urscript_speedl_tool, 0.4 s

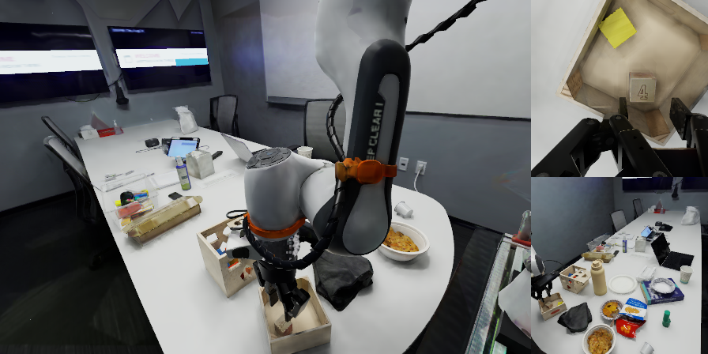R -5 458 317, 0 100 -1, 66 -1 -75, 45. Camera 542, -4 42 91, 100 9 0

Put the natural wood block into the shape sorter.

speedl(in_tool([0.002, 0.000, 0.078, 0.00, 0.00, 0.00]), a=5)
rq_move(126)
